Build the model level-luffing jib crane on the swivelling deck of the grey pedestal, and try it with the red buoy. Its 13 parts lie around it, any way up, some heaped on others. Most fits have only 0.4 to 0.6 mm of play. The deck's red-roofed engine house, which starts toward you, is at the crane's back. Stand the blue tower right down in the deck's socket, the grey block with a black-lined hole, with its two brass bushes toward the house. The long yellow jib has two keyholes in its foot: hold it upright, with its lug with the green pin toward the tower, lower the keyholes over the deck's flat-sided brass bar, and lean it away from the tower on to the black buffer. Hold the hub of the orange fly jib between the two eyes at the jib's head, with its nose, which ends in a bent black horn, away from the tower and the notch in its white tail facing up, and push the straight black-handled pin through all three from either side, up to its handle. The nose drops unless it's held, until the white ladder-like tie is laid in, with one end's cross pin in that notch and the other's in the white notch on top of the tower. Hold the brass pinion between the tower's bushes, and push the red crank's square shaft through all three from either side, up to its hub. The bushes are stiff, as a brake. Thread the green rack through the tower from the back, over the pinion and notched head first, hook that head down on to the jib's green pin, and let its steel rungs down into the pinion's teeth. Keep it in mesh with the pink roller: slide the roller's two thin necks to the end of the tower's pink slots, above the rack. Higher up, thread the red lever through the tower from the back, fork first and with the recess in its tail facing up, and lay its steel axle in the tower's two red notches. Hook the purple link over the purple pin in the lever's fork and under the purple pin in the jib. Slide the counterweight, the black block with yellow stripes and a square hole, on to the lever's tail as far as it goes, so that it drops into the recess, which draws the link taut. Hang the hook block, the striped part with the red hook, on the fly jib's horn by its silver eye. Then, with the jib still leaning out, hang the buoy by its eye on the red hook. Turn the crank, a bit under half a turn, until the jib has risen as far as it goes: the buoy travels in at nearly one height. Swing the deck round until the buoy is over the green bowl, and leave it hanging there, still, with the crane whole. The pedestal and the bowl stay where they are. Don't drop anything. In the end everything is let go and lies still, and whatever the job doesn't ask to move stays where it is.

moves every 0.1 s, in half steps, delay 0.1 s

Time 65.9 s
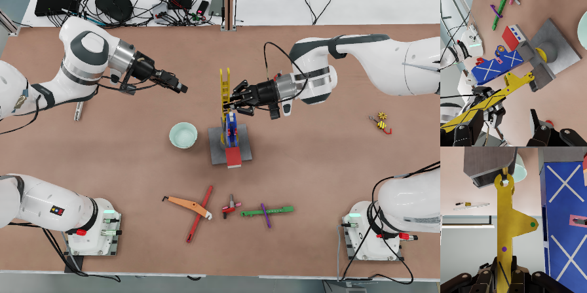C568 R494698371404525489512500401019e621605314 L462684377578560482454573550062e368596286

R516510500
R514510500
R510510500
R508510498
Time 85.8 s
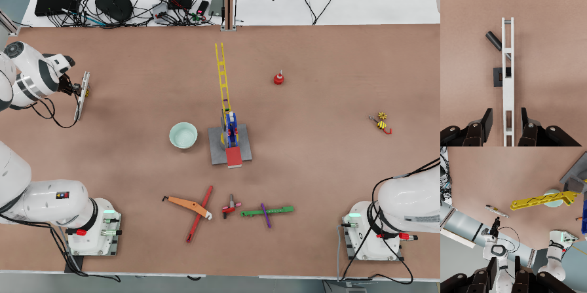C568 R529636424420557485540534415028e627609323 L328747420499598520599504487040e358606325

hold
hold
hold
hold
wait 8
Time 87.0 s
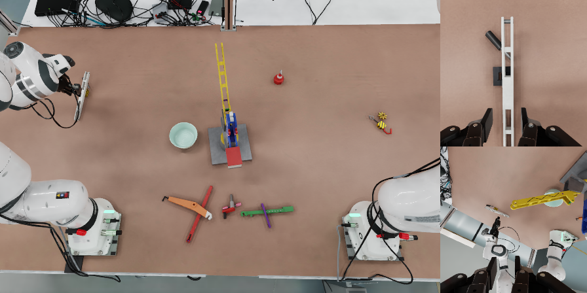C568 R529635424420558485540535415028e627609323 L328747419499598520599504487040e358606325

hold
R502504498
R502504500
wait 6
L498502504
L498502506
L498510516500502496500
L499516526500502494500
L499528532502502494500
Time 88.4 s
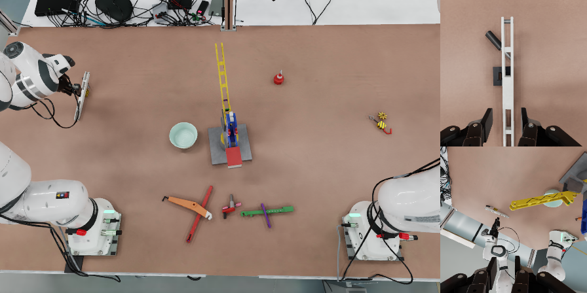C568 R529636424420558485540534415028e627609322 L328747419499598520599504487040e358606325

L499540536500502494500
L497552536500502494500
L495558536
L495552532
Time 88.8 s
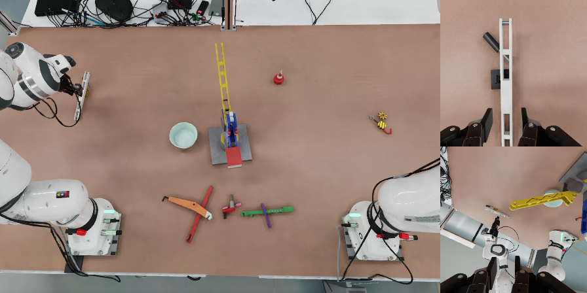C568 R529636424420558485540534415028e627609322 L329750421501598520599502486040e358607327

L497548530
L497542528
L499536528
L499530526
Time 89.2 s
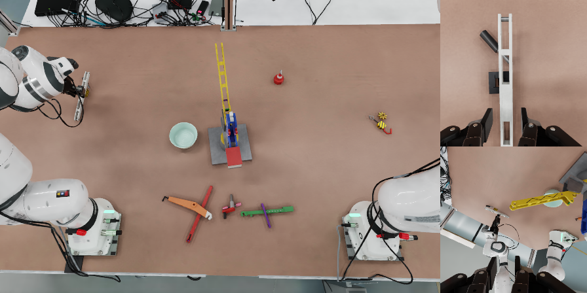C568 R529636424420558485540534415028e627609322 L329755422501598520599502486040e357610331

L499530526
L499532526
L499530524
L497530524
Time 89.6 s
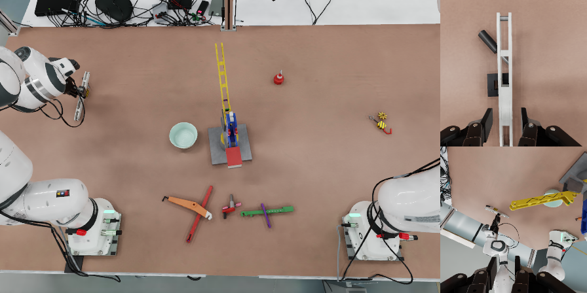C568 R529636424420558485540534415028e627609322 L329756422501598520599502486040e357611333

L497528522
L499526522
L499524522
L499520522
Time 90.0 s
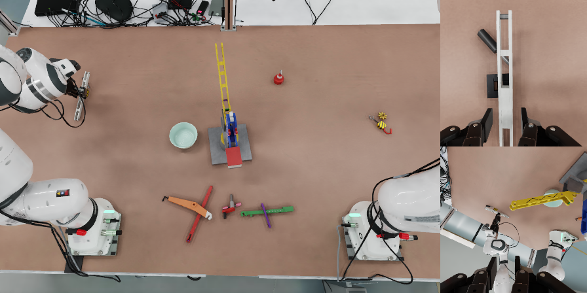C568 R529636424420558485540534415028e627609322 L329758423501598520599502486040e357612334

L499518522
L499518520
L499518520
L499518518500502498460
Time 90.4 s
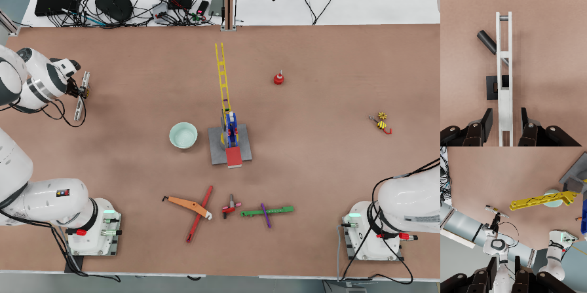C568 R529636424420558485540534415028e627609322 L329758424501598520599502486040e356612335

L498514512500500498460
L500508508500500498462
L502502502500500500480
L502500496500500500481
